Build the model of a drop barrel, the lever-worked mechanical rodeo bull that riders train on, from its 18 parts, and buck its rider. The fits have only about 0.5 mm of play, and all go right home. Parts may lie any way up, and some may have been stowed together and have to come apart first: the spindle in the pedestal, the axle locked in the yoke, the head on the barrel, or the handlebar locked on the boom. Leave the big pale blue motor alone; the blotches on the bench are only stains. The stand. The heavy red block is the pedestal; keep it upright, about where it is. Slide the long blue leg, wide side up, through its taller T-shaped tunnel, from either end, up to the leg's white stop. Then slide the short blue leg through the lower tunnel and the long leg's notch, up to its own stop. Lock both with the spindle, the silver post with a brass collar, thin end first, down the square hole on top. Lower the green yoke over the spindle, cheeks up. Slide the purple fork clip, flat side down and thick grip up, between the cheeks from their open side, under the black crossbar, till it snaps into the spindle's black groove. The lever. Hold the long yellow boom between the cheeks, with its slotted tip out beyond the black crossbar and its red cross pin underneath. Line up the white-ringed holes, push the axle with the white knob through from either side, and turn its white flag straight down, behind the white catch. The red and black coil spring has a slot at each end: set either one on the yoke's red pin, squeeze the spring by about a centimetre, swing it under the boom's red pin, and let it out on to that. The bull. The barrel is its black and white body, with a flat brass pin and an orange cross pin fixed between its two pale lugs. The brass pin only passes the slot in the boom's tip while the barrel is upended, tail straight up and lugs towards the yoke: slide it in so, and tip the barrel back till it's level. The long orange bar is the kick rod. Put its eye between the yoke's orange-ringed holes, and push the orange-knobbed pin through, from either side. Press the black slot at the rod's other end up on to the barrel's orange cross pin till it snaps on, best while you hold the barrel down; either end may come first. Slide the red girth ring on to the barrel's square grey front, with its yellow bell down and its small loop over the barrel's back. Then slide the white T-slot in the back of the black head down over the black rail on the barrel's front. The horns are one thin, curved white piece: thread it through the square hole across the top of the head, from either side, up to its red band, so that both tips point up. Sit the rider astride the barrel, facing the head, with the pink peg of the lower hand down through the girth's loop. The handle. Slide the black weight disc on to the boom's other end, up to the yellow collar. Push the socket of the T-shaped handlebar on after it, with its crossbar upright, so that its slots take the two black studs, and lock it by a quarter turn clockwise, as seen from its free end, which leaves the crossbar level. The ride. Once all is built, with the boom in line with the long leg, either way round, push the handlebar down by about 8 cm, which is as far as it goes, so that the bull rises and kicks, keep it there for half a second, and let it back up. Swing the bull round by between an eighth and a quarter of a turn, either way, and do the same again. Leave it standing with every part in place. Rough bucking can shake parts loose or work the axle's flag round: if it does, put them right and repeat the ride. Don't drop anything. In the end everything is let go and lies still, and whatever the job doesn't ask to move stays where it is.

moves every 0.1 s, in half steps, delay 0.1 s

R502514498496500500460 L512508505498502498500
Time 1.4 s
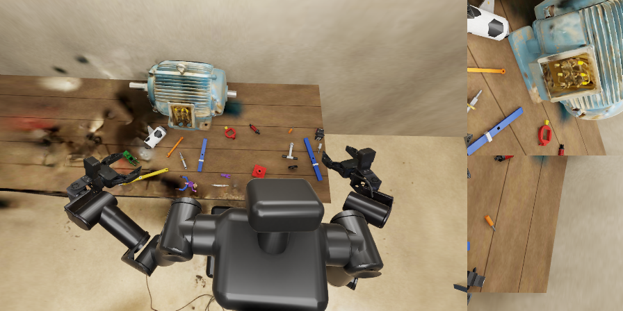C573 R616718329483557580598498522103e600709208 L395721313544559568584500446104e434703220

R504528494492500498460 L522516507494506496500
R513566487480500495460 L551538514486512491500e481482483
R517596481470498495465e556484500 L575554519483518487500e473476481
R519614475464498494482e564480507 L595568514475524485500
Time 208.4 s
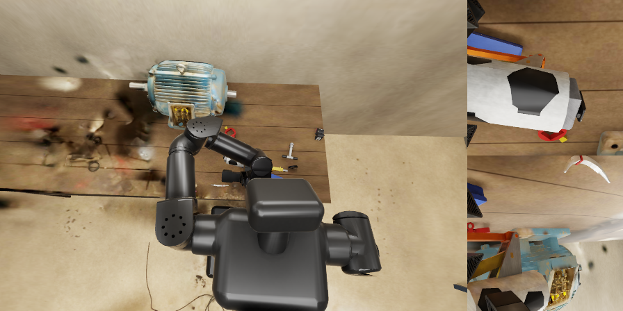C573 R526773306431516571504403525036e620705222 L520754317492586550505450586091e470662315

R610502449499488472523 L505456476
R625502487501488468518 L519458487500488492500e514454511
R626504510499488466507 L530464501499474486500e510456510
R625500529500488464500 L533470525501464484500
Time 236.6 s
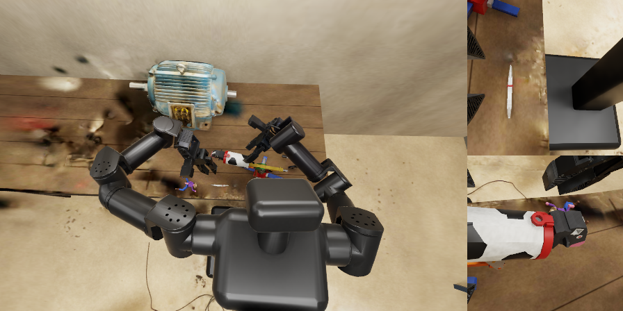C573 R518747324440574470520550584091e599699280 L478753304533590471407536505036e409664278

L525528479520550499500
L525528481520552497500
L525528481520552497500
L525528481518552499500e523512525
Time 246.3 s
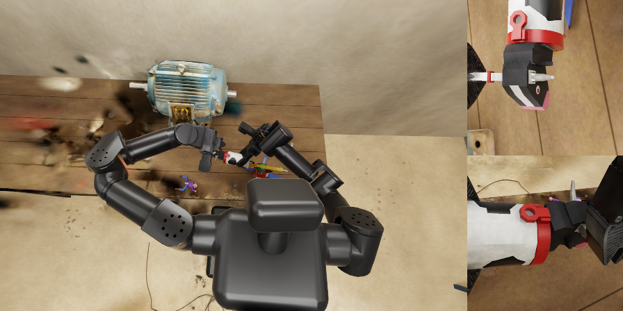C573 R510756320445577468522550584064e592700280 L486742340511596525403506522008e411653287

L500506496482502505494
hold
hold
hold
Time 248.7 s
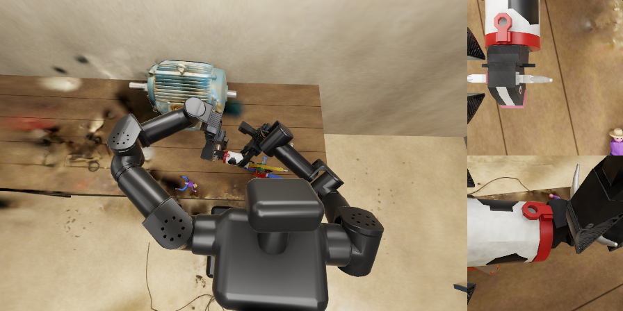C573 R510757321445578469523550584091e592700280 L486745336503600500403503524034e422652299

R500492500 L500492502
R504486502 L500484502
R514470507 L498464500
R524458511 L498448500
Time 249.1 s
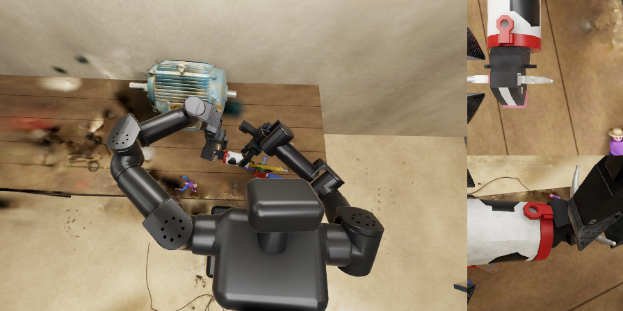C573 R512755322445578469523550584091e593699281 L486743336503600499403503524034e421651298

R523444521504490504500 L470460493502480500500
R517436527508480504500 L443476481504462500500
R509424530516466507466 L421500471502452502540
R503416532520456507466 L417514466500448502540
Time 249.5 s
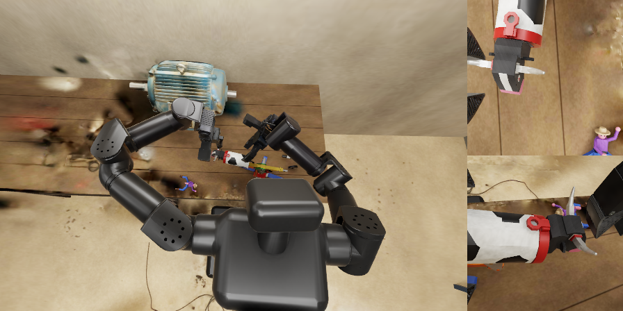C573 R516744326446577466513547587089e598693287 L479736334503600502400503506039e414649291

R505414534522454507472e525418561 L420534460498448504540
R505412532524452507488e524412557 L424548459498448506540
R512412539526454505500 L432562453498448506530
R505412530522454507500 L438568449500448506519
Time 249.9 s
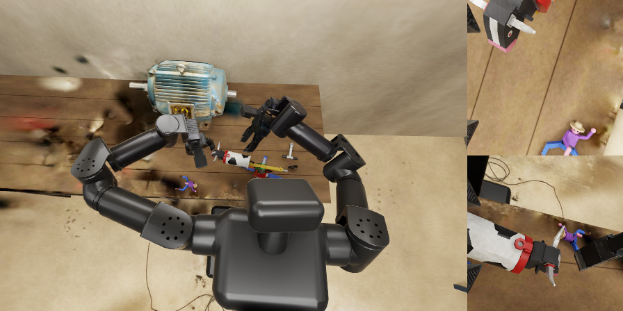C573 R517724332455581461476531592058e602677298 L462744327499600503407500463096e404650275

R505412528522454507500 L442574443498450506507
R503410526524454507500e503420534 L447576440498450506500
R501410522524456507500e503418530 L445578438500450508500
R511414527524458505500 L447576434500450506500
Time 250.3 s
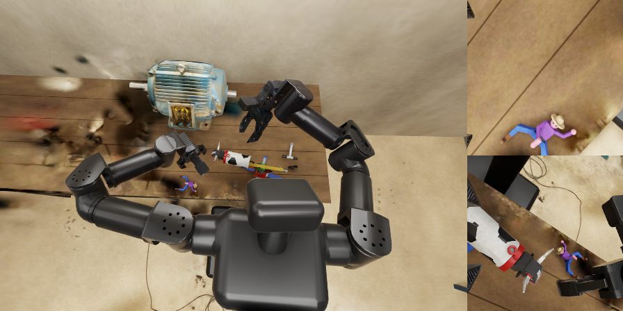C573 R517708337463584460448517584058e602666304 L452757320494600504425498434104e400652266

R507428518518466505500 L447574432500450506500
R501440512516474505500 L445574430500450506500
R500458506510480504500e504452510 L449570428500452506500
R498472504506488502500e506452508 L447566428502452506500
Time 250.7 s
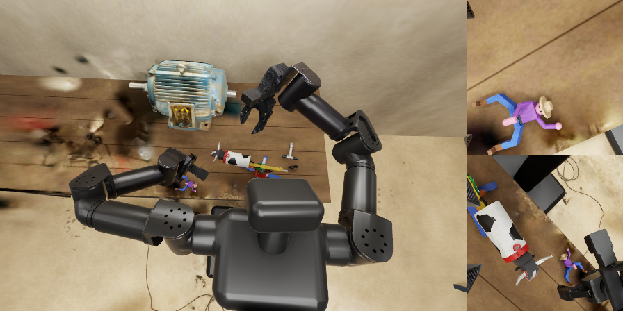C573 R519695340468587463430504571058e602656307 L441772309489599503454498411104e399654262

R508490506504496498500 L459552438502462506500
L468540445500470506500
Re506474502 L482526463500482502500
R498502496e506466502 L487516475500490502500
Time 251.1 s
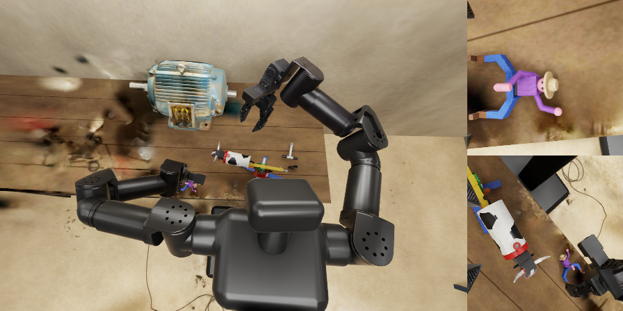C573 R519693341468588464428502569058e603651307 L432781298484599502479499402104e399657261

R506502500 L491508488500494502500
L498502494
hold
R498498496
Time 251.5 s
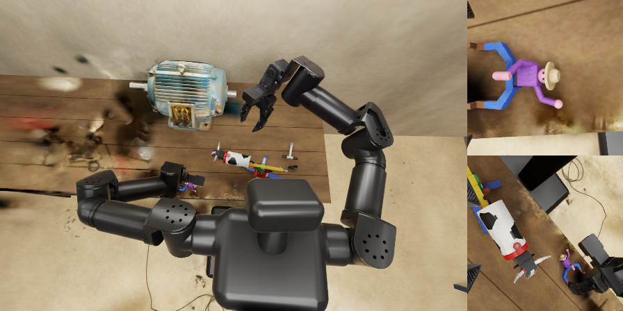C573 R519693341469588464428503569058e604647308 L431783296483599501483498401104e400658261

R498498496
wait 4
L496524502500500498500
L492546502500498496500
L488552499
L490548500498500498500
L494540500
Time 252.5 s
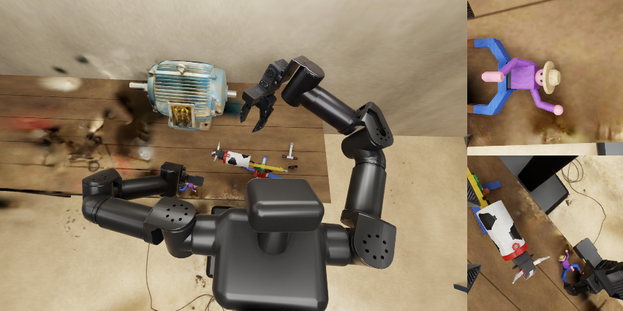C573 R519693341469588464428503569058e603647308 L430791296486599501484499401104e401660263

L492534502
L496526500
L498518500
L498510500500500500460
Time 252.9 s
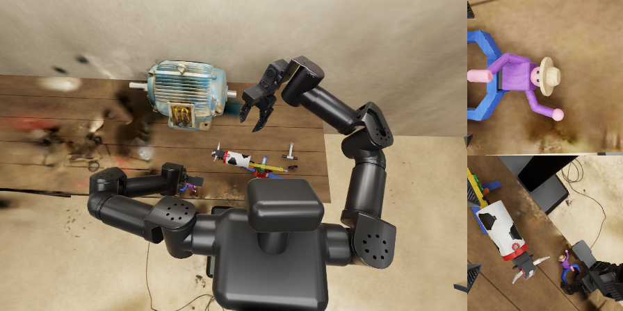C573 R519693341469588464428503569058e603647308 L429797296486599500484498401104e402663265

L500504500502500500460
L500500500502500500460
L500500500500500500460
L496498500500500500460
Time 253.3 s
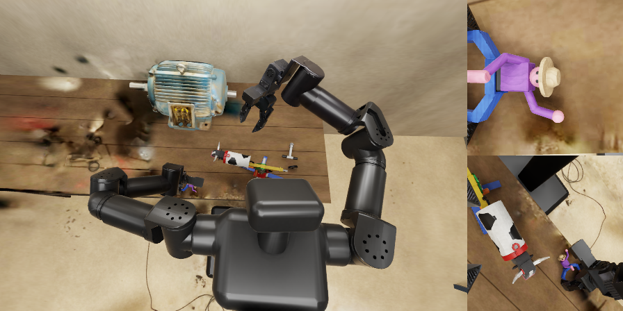C573 R519693341469588464428503569058e603647308 L429797296486599501484499401083e403664265

L498496500500500500460
L498496500500500500460
L498498502
hold
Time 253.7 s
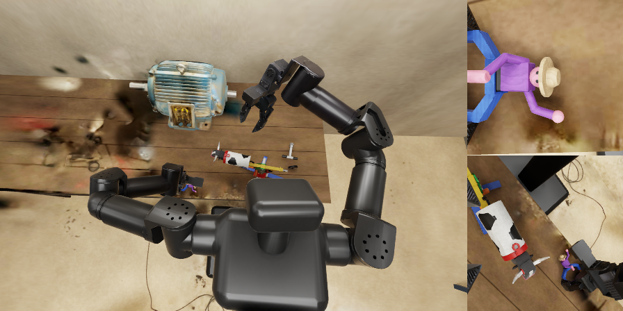C573 R519693341469588464428503569058e603647308 L429797296486599501484498401083e402663265

hold
L498500504
L498500504
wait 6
L500492500
L500486500
L504466500500500498490
L508448502498498496490
L539424520495498478490
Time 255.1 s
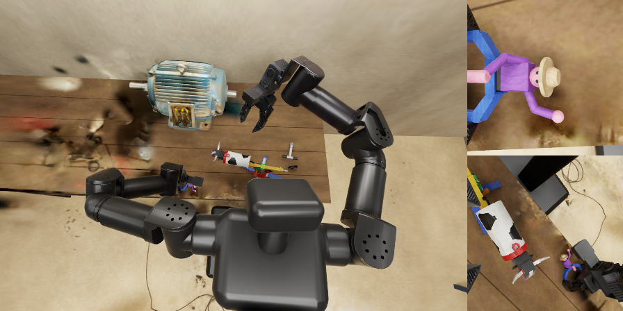C573 R519693341469588464428503569058e603647308 L430793296487599500483498401083e401660263

L570406537496498462490
L572392549498498460490
L570388545496498460490
L568388545496500460490
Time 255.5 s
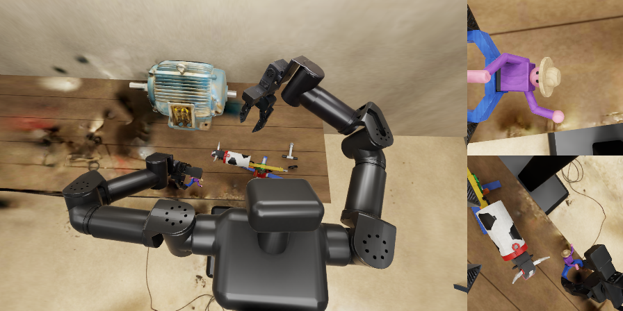C573 R519693341469588464428503569058e603647308 L445774300514599493483496402083e397651256

L566388543498500462490
L566390543496500462490
L568392543496502460490
L578402549496502462490
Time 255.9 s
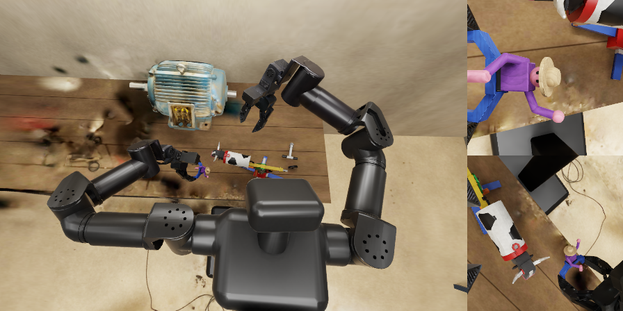C573 R519693341469588464428503569058e603647308 L461751307543590488480496402083e397647253

L588414550494502462490
L606428551494504458490
L610440551492504458490
L616458551492504458490
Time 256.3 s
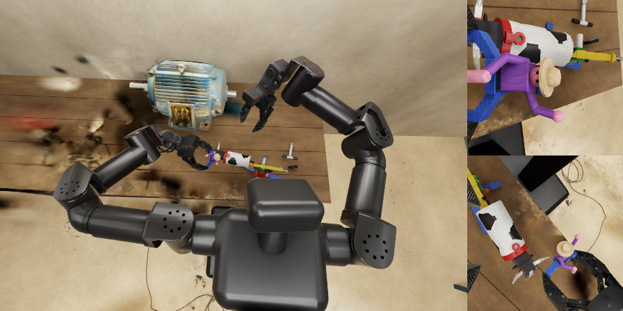C573 R519693341469588464428503569058e603647308 L480734317567572483478497402083e399650262

L620470555492504456490
L618486551490502454490
L616496549490502452490
L597504536492500462490
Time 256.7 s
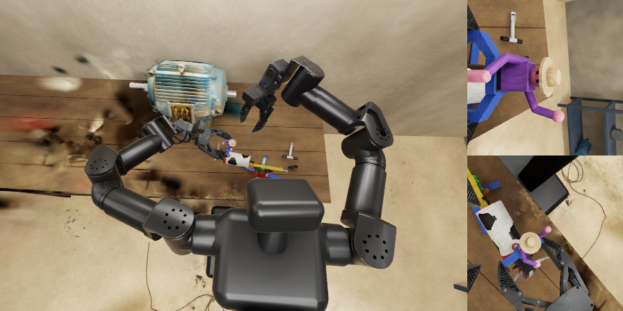C573 R519693341469588464428503569058e603647308 L504726329587544479476500403083e408660278

L579508525493500470490
L551504516497500478490
L536506508497500488490
L516502503496500494490
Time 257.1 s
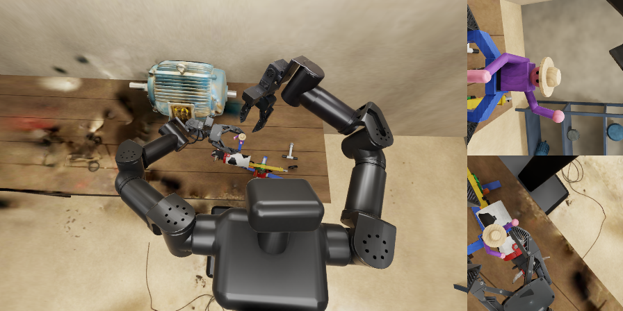C573 R519693341469588464428503569058e603647308 L518727334594525477476502403083e418671287

L506500500
hold
hold
hold
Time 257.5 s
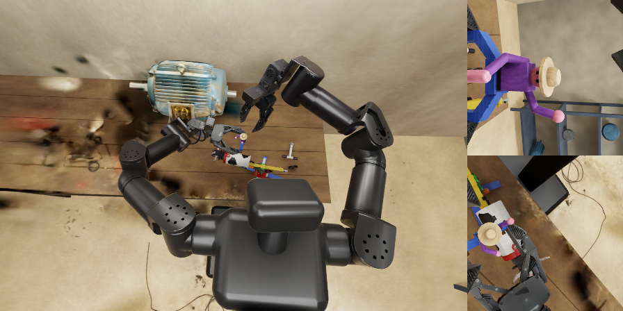C573 R519693341469588464428503569058e604647308 L519727334594523477476501403083e420672288

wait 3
R494522492
R489542483500500502500
R489552479
R491548482e508506496
R491540486e506498498
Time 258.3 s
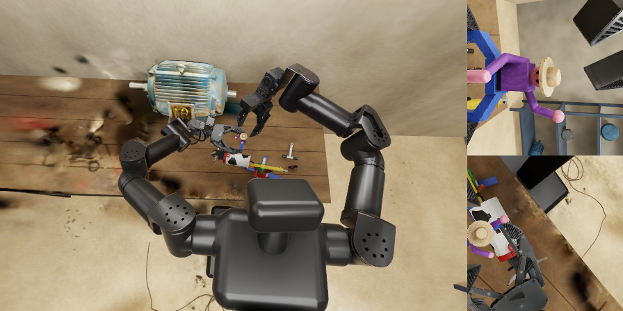C573 R516700337468588464427502569058e604650307 L519727334595523477476501403083e420673288

R496532490
R496524492
R498520494
R500512498500502500460
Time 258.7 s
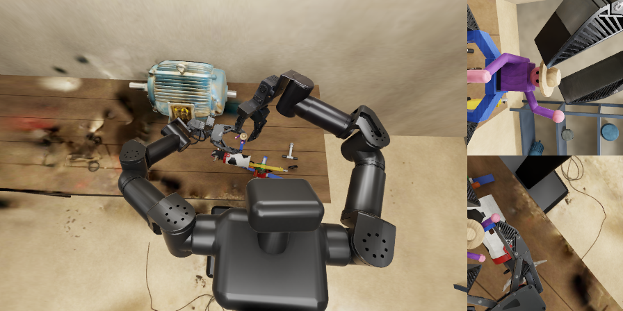C573 R515706335468588464427502568058e604650307 L519727334595523477476501403083e420673288

R502506502500502500460
R502502502500500500460
R502502504500500500469
R502502502500502500469
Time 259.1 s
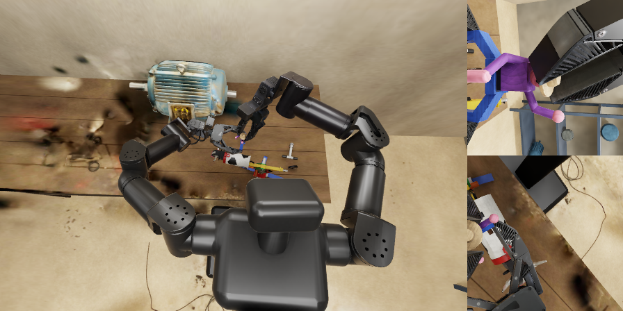C573 R514706335468588464427502568032e604651307 L519727334595523477476501403083e420673288

R502502502500502500469e504492500
R502502502
R504502504
R502502504
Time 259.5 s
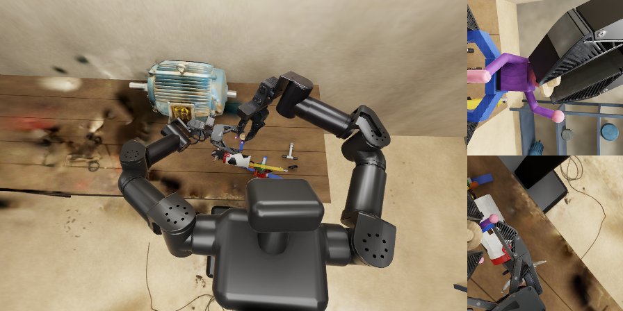C573 R514706334468587464427502569032e605650307 L519727334595523477476501403083e420673288

R502502504
R502502504
R502502504
R502502504
R502502504
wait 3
L500498500500500500522
L500498500500500500522
